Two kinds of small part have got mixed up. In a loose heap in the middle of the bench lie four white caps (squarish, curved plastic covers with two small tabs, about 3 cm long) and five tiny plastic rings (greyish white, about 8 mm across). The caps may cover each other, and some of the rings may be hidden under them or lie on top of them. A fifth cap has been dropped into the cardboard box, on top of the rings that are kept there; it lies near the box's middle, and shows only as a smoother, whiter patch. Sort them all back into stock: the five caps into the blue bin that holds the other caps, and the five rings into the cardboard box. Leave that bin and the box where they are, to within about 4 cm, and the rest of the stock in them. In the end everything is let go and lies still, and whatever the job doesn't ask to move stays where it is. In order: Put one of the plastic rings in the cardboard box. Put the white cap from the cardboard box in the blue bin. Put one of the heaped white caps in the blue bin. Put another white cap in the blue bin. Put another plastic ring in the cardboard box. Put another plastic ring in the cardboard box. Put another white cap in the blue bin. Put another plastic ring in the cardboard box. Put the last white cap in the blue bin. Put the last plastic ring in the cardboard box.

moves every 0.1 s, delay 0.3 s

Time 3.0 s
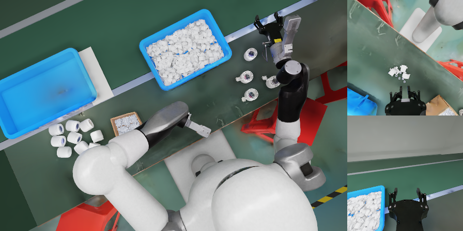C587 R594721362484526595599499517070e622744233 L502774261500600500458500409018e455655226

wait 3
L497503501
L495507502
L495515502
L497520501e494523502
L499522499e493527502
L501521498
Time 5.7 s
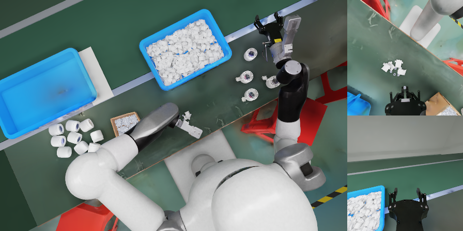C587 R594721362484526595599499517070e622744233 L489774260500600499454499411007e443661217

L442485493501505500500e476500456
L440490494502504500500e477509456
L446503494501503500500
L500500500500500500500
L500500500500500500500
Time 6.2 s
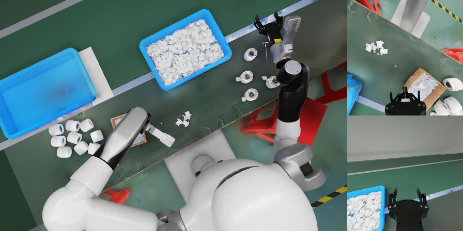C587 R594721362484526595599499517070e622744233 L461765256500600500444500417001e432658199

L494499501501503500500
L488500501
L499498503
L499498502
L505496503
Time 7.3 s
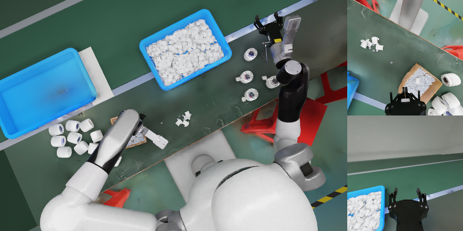C587 R594721362484526595599499517070e622744233 L465766256500600500443500418001e431660198

L535521502500502499500
L519518500
L509513501
L502507501
L501502501
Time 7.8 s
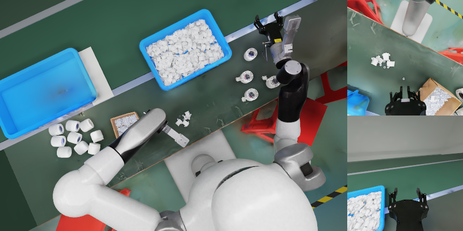C587 R594721362484526595599499517070e622744233 L484774257500600500441500419016e436665210

L500500501
hold
L500505500
L500511500
L499518499
L499522500
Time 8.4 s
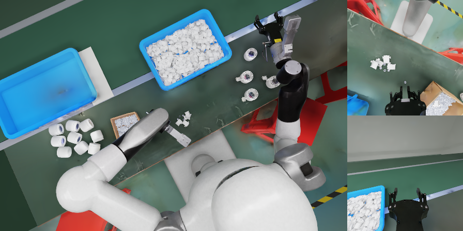C587 R594721362484526595599499517070e622744233 L485776258500600501441501419016e437668212

L500517499
L500511499
L500505500500501500488
L500502500500501500488
L500500500500500500494e498505498
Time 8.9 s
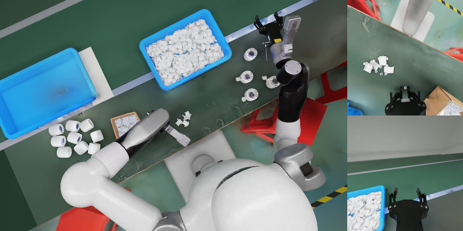C587 R594721362484526595599499517070e622744233 L485784258500600500441500419016e438672213

Le498505498
hold
hold
hold
L499493501
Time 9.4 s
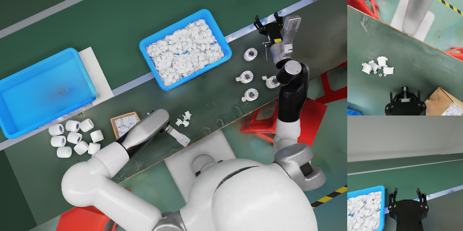C587 R594721362484526595599499517070e622744233 L485785257500600500440500420007e437672213

L498487501
L489473500
L480462498
L466461500
L456466499
L447477497
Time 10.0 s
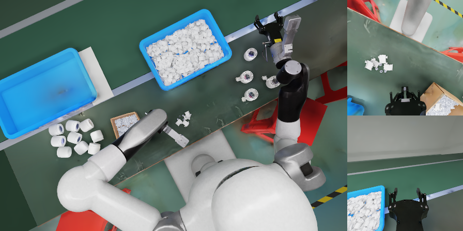C587 R594721362484526595599499517070e622744233 L480775257500600500440500420007e435668207

L443486497
L445501496
L449512496500500501500
L466522496
L480527497
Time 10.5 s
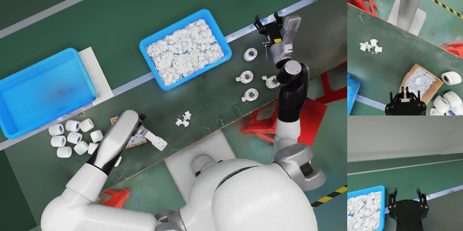C587 R594721362484526595599499517070e622744233 L455766256500600501440501420007e428663193

L492522497e497517499
L497515497e498515498
L500507499
L500502499
hold
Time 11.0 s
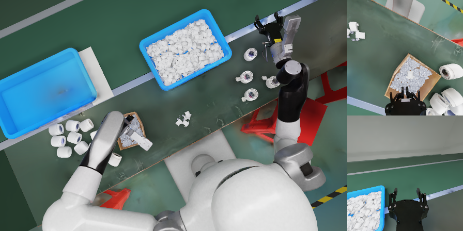C587 R594721362484526595599499517070e622744233 L445775255500600500440500420007e426667190

hold
hold
L500500500501500500510
L500501500500500500510
L501496498500499500522
L502490497500499500516
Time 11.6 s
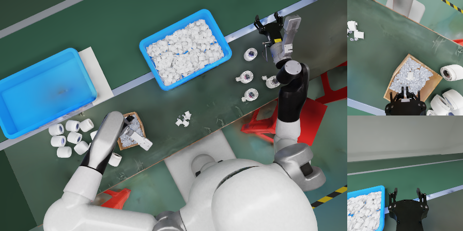C587 R594721362484526595599499517070e622744233 L445776255500600500440500420008e426669190

L504487491500498500510
L506487486
L509495482501499499500
L509503480
L506512485
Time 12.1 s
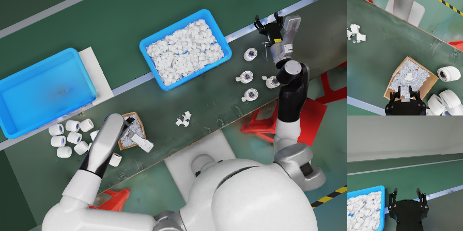C587 R594721362484526595599499517070e622744233 L447772251500600500441500419030e425668186

L503517492
L501515495
L500511497
L500505500500499500481
L500503500499499500481e499506499
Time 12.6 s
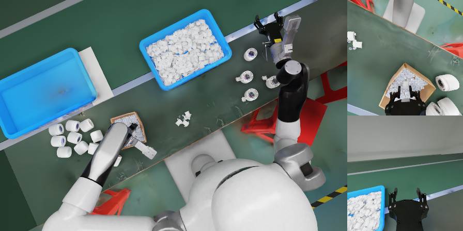C587 R594721362484526595599499517070e622744233 L450777245501600501441501419030e424669182

L500501500500500500488e499506498
L500501499500500500493
L500501499500500500493
L500501499500500500493
hold
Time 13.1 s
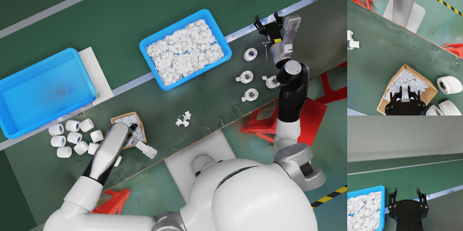C587 R594721362484526595599499517070e622744233 L449778245501600501442501419019e424670182

L500493500
L501485501
L508471515
L515461527502501500490
L523462543505504501490
L527468550506505501504
L531477554506506501500
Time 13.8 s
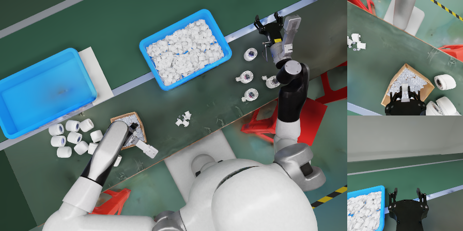C587 R594721362484526595599499517070e622744233 L453768249501600500442501419019e426668186

L532482556507506501490e520487545
L535488556507506500490e524490546
L533491556507507501504
L535496556507507501500
L536500555507507501490
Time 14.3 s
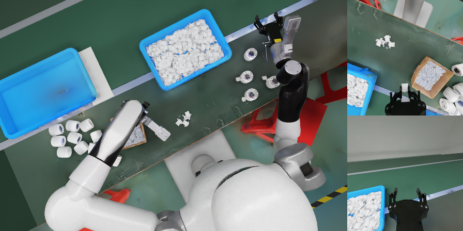C587 R594721362484526595599499517070e622744233 L468757276500599511435509425019e434663204

L536505555506507502490
L536508555506506502504
L535514551506505501490
L532519547505505500493
L524523534503504500493
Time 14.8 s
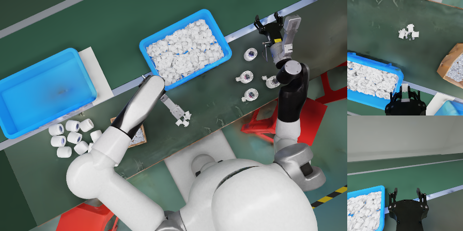C587 R594721362484526595599499517070e622744233 L485758304499597523426515434019e449666224

L518525524502502501493
L509521512
L506515504e507517503
L501507501e500512500
L502503500
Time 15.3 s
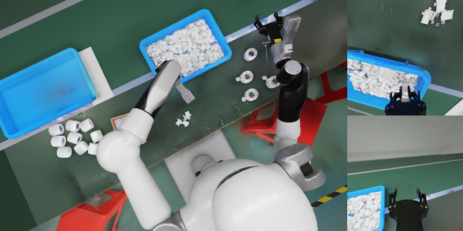C587 R594721362484526595599499517070e622744233 L496768320500596528423518439019e464675235

hold
hold
hold
hold
hold
